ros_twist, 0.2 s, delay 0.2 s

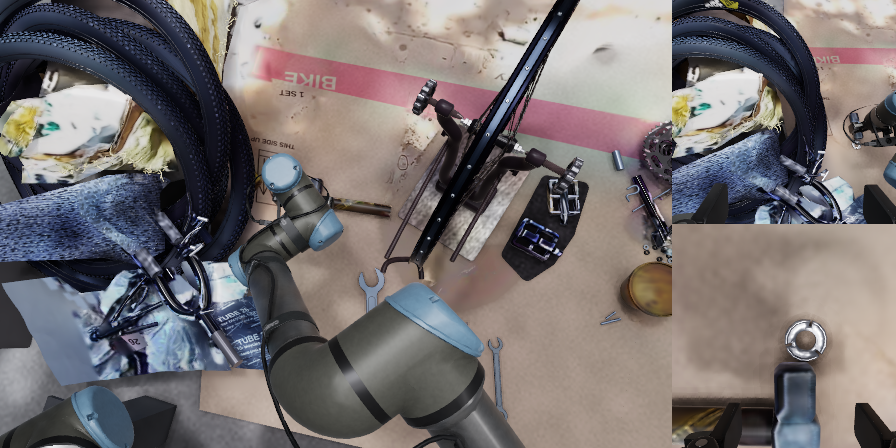R 604 132 78, 0 2 -100, -11 99 2, 73. L 375 434 752, 49 -1 -87, 0 -100 1, 87. Camera 381 -141 1217, 17 17 -97, 26 -96 -12

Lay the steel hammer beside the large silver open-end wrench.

right_twist: {linear: {x: -0.002, y: -0.001, z: 0.000}, angular: {x: 0.00, y: 0.00, z: 0.00}}
right_gripper: {position: 0.073}
left_twist: {linear: {x: 0.000, y: 0.000, z: 0.000}, angular: {x: 0.00, y: 0.00, z: 0.00}}
left_gripper: {position: 0.087}
